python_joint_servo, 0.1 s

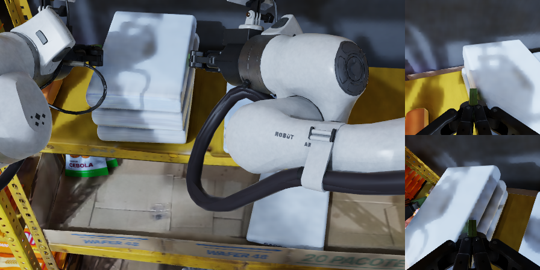R joints 102 -22 -71 -129 1 180 9, 602 27 471, 62 62 -48, 42 -78 -46, 0. L joints -51 -23 39 -136 -19 175 30, 624 209 474, 78 -35 -52, -33 -93 14, 0. Camera -125 -9 1078, 67 2 -74, 2 -100 -1
right.servo_j([1.788, -0.392, -1.243, -2.248, 0.012, 3.148, 0.160])
right.gripper.move(0.000)
left.servo_j([-0.889, -0.397, 0.683, -2.382, -0.338, 3.060, 0.522])
left.gripper.move(0.000)

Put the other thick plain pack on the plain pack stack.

right.servo_j([1.750, -0.417, -1.203, -2.267, 0.006, 3.144, 0.154])
left.servo_j([-0.921, -0.416, 0.710, -2.384, -0.346, 3.046, 0.546])
